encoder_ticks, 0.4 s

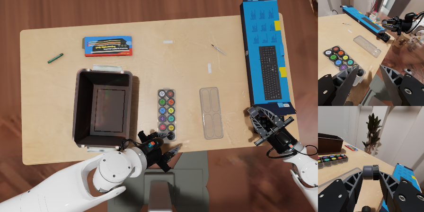R joints -10 -13 -38 -82 68 -41 15, 486 -341 147, 79 57 -23, 61 -75 26, 34. L joints 13 -39 9 -116 -101 27 13, 382 -34 172, 26 -68 -69, -75 -59 30, 50. Camera 444 18 875, 9 -1 -100, 0 -100 1
1937,1903,1611,1115,2823,1577,2213,34,2193,1601,2155,723,900,2356,2195,50

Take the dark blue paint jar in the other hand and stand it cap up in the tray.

1979,1867,1621,1161,2645,1472,2317,0,2212,1683,2141,696,943,2274,2071,50
